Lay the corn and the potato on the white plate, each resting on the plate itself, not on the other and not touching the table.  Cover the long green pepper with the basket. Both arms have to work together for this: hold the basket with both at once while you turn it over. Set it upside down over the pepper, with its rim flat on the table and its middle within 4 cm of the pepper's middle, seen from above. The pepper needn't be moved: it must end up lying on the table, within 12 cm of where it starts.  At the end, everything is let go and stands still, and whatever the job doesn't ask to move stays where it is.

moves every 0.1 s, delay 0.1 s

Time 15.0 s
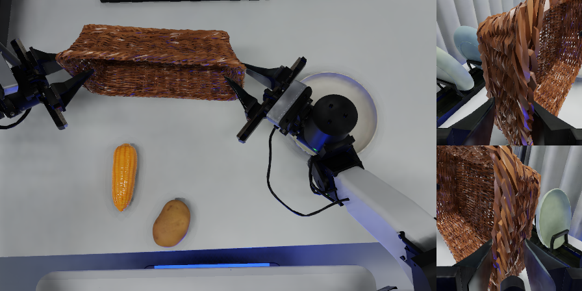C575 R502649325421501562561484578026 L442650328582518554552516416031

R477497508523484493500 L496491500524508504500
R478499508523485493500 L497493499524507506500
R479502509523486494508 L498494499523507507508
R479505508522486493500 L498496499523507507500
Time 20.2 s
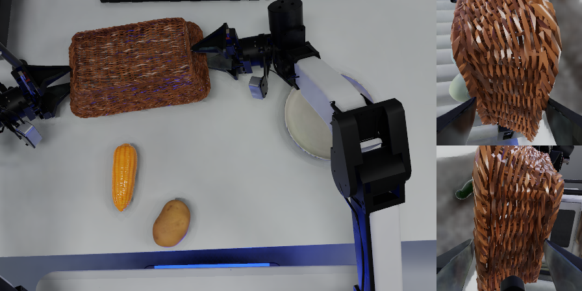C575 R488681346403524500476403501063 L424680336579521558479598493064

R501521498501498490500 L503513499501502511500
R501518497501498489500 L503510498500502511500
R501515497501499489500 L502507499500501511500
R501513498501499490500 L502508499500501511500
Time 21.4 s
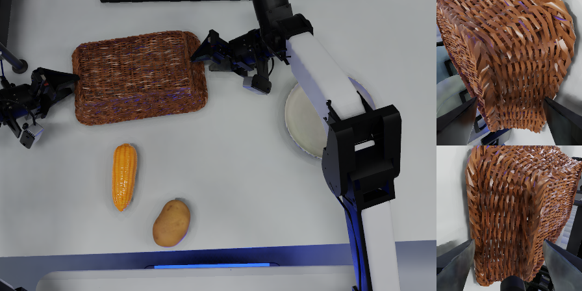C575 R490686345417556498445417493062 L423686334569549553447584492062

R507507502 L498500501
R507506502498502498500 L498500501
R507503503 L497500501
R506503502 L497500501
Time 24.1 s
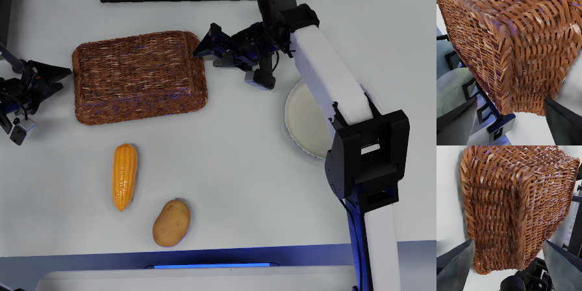C575 R493678346422563503437422496062 L420677334562555556441579487062

R514479497496514481500 L490478499495489515500
R513483490495514481500 L491480499495488515500
R509488480493513483500 L490481499495488515500
R506491472491512485500 L490481499496488515500
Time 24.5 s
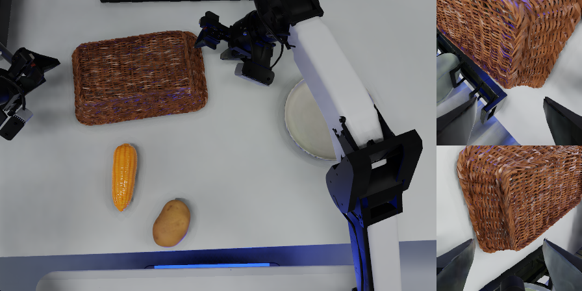C575 R495669342439579510422438508062 L417668334541569560428565475062

R503495467491510487500 L493489499497492509500
R501499465491508489500 L496497499498496503500
R500501466492507490500 L498502499
R500502467492506491500
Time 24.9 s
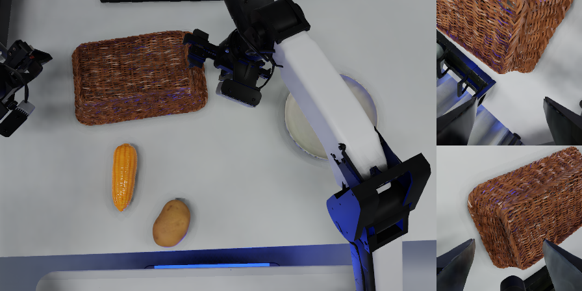C575 R492667328452587507415451520062 L415665334531573561426559468062

R499501467493505492500
R499502467493505492500
R499502466494505492500
R499502466494505492500
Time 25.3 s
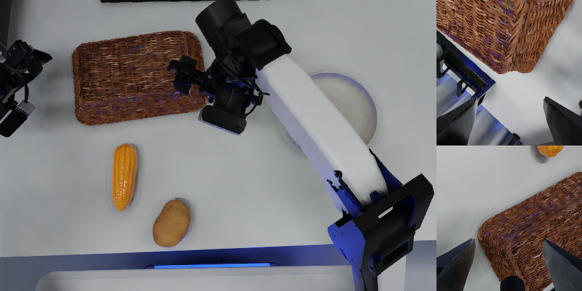C575 R489667315460592502412461526062 L415665334531573561426559468062

R498501467495505492500
R498501467496505491500
R498502467496505491500
R498502467496505491500
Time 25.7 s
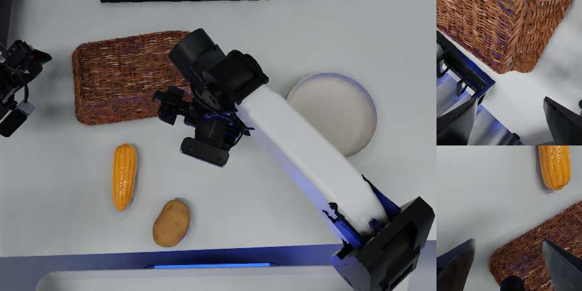C575 R486667301469595498409471530062 L415665334531573561426559468062

R499501468497506491500
R499501467498506491500
R499501467499505492500
R498502468499505492500
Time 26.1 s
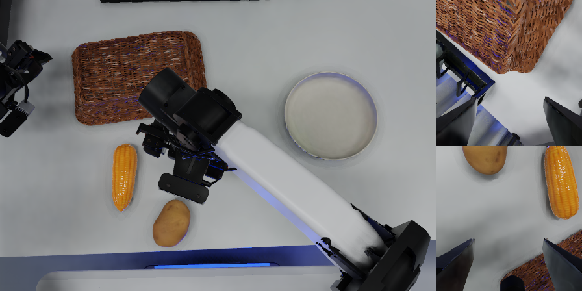C575 R483667287478598497408480534062 L415665334531573561426559468062

R498503469499505491500
R498503469500505491500
R502502482500504494500
R502503485500504494500
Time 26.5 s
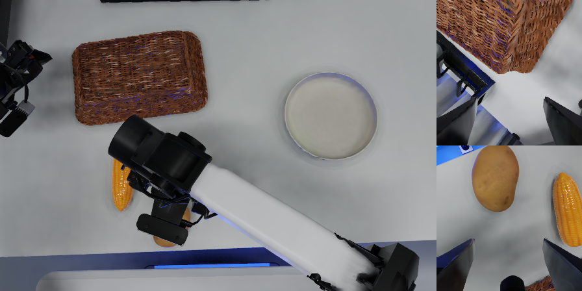C575 R479667274486599497407488536062 L415665334531573561426559468062

R502504486501504494500
R501504483501503494500
R502504489500503496500
R504506495500503496500
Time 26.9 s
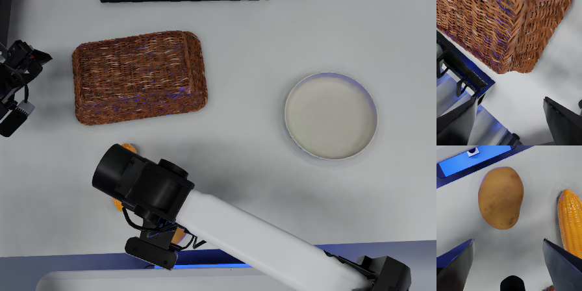C575 R478668268491600499408492538062 L415665334531573561426559468062

R504508496500502496500
R503509496500502496500
R503508497500502496500
R503507498501502496500
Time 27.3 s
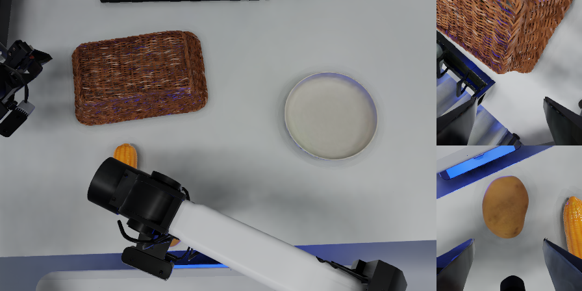C575 R478670265494600499408495540061 L415665334531573561426559468062

R503507498501502497500
R503508498500501497500
R502506500500501497500
R503504502
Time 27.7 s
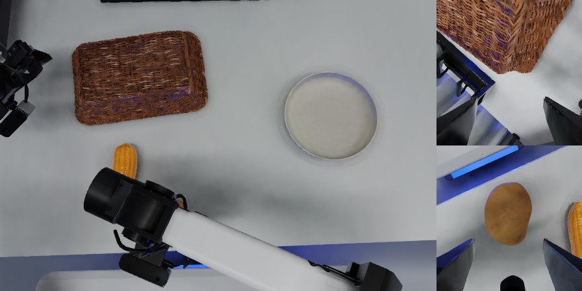C575 R477672263496600499408497540061 L415665334531573561426559468062

R504502503
R504501504
R504501503
R505501504
R505501504
R505501503
R505501504
R504501504
R505501503
R505501503
R505501504
R505501504
R505501503
R505501503
R505501504
R505501503
R505501503
R505501504
R505501504
R505501503
R505501503
R505501503
R505501504
R505501503
R504501503
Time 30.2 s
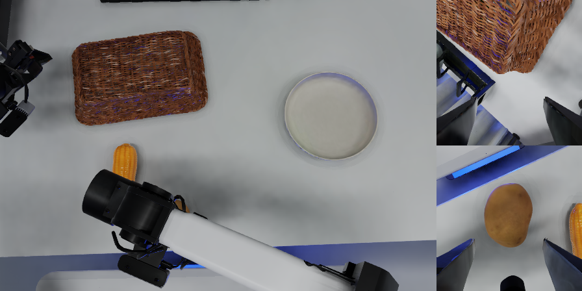C575 R477672263497600500408497540061 L415665334531573561426559468062

R503501502
R503501502
R500512501500504499527
R497523499500508499527
R496530499500508499515
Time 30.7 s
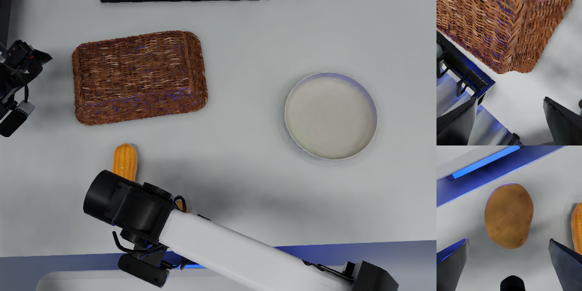C575 R477676263498600500410498544086 L415665334531573561426559468062

R496529501500506500500
R497524502501504500500
R498514503
R499511503
